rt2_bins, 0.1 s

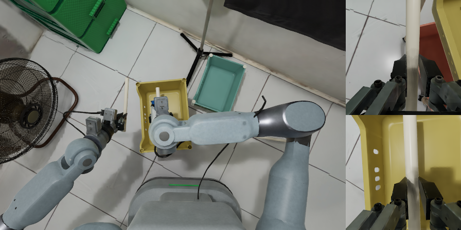R 384 111 417, 27 17 -95, 10 -98 -15, 15. L 385 271 400, 52 -17 -84, -18 -98 9, 15. Camera 294 11 1231, 11 5 -99, 1 -100 -5

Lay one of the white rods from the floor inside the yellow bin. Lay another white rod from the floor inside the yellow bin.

0 129 130 118 127 127 127 255 128 128 128 128 128 128 255
